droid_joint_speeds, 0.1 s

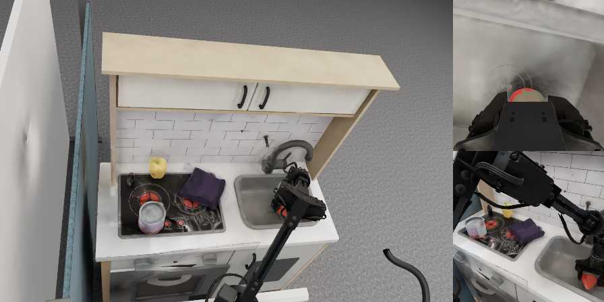R joints -38 35 1 1 53 -47, 292 -241 27, -1 0 -100, 15 -99 0, 47. Camera -191 261 948, 58 -31 -76, -21 -95 22

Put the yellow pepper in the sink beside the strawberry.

[0.00, -0.01, 0.01, 0.00, 0.00, 0.00, 0.06]
